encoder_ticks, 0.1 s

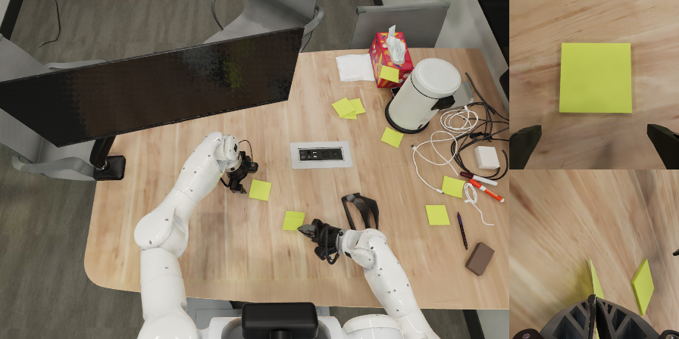R joints -107 -46 84 -111 -45 -38 35, 350 -134 51, 37 71 -60, 44 44 79, 0. L joints 24 -72 -21 -51 6 14 -79, 521 65 65, -7 -31 -95, -98 21 0, 79. Camera 67 49 1164, 42 -1 -91, 0 -100 1
831,1526,3007,784,1532,1613,2446,0,2325,1233,1806,1473,2120,2206,1149,79

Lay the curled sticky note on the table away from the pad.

827,1519,3002,799,1516,1606,2431,0,2320,1238,1803,1467,2117,2205,1143,80
